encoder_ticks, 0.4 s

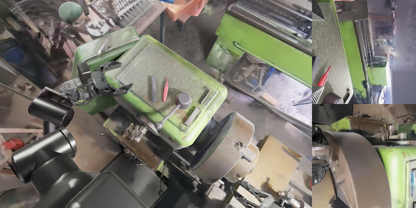R joints 76 -94 -61 -100 -39 -8 65, 384 -299 16, 2 66 -75, 100 5 6, 30. L joints 22 7 51 -160 26 62 -40, 372 341 134, 93 -25 -28, -26 -97 0, 103. Camera 220 16 794, 20 22 -96, 73 -68 0
2911,974,1353,910,1600,1962,2787,30,2301,2130,2633,225,2345,2751,1589,103

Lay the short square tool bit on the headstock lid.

3034,854,1417,1089,1642,1738,2701,30,2301,2130,2633,225,2345,2751,1589,103
